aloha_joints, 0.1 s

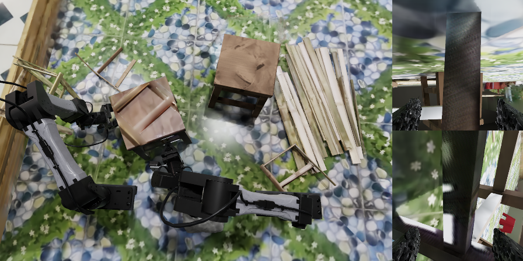R joints 82 154 68 35 48 -49, 190 116 154, 80 30 -52, 47 22 85, 62. L joints 32 166 84 -19 54 -72, 358 372 86, 33 -75 -57, 93 37 6, 62. Camera 81 -16 1005, 22 3 -97, 4 -100 -2
[0.565, 2.900, 1.467, -0.327, 0.938, -1.264, 0.66, 1.435, 2.692, 1.186, 0.604, 0.836, -0.847, 0.66]

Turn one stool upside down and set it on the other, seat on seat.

[0.532, 2.912, 1.467, -0.258, 0.938, -1.317, 0.67, 1.402, 2.722, 1.230, 0.613, 0.800, -0.869, 0.67]
